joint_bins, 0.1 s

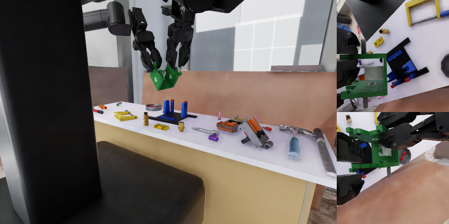R joints 1 -26 54 -144 56 88 56, 286 -50 243, 39 36 -85, 85 -50 18, 22. L joints -6 43 -42 -132 149 -24 77, 243 39 236, -11 -50 -86, 86 -48 16, 11. Camera -368 -459 231, 80 55 -25, 57 -82 0

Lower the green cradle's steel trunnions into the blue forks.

128 128 128 128 128 128 128 68 128 128 128 128 128 128 128 0
